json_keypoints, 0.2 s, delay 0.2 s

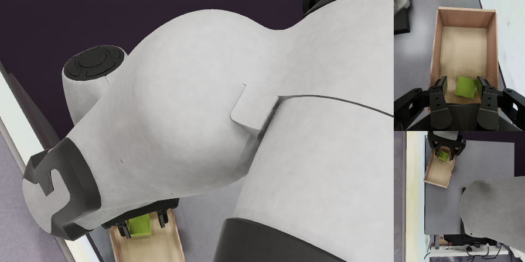R 186 170 48, -40 10 -91, 18 98 3, 45. Camera 27 163 960, 26 -14 -96, -47 -88 0
{"arm": {"points": [234.1, 157.5, 157.1, 180.1, 137.7, 46.9, 191.8, 201.6, 48.9]}}

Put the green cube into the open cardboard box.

{"arm": {"points": [250.6, 153.3, 212.2, 196.0, 131.9, 102.0, 208.5, 199.9, 104.3]}}
